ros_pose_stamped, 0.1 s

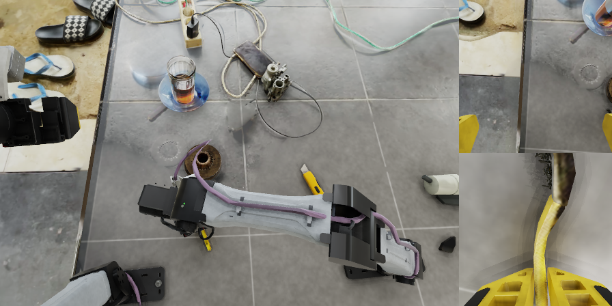R 137 132 16, 2 2 -100, 28 -96 -2, 10. L 275 366 306, 48 0 -88, 2 -100 1, 94. Camera 53 90 685, 36 -7 -93, -9 -100 4
right_pose: {position: {x: 0.1375, y: 0.1321, z: 0.0161}, orientation: {x: -0.990, y: -0.144, z: -0.010, w: 0.011}}
right_gripper: {position: 0.0099}
left_pose: {position: {x: 0.2752, y: 0.3660, z: 0.3063}, orientation: {x: 0.969, y: 0.010, z: 0.249, w: 0.004}}
left_gripper: {position: 0.0943}

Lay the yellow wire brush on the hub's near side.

right_pose: {position: {x: 0.1397, y: 0.1341, z: 0.0177}, orientation: {x: -0.989, y: -0.144, z: -0.012, w: 0.007}}
right_gripper: {position: 0.0000}
left_pose: {position: {x: 0.2752, y: 0.3659, z: 0.3064}, orientation: {x: 0.968, y: 0.010, z: 0.249, w: 0.004}}
left_gripper: {position: 0.0944}
